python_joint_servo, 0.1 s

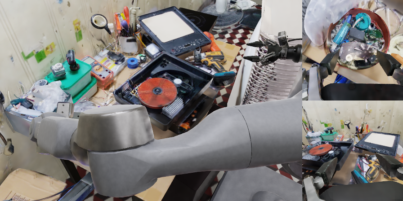R joints -141 60 55 126 33 26 -7, 272 -329 222, 96 20 -22, 21 -98 4, 88. L joints -27 -50 102 -57 -72 5 38, 617 285 59, 26 -43 -87, -86 -52 0, 77. Camera 133 566 833, 37 -55 -74, -83 -56 0
right.servo_j([-2.456, 1.045, 0.956, 2.207, 0.582, 0.458, -0.121])
right.gripper.move(0.088)
left.servo_j([-0.469, -0.870, 1.776, -0.993, -1.260, 0.092, 0.670])
left.gripper.move(0.077)

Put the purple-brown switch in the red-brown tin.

left.servo_j([-0.444, -0.874, 1.754, -0.974, -1.251, 0.092, 0.673])
left.gripper.move(0.036)
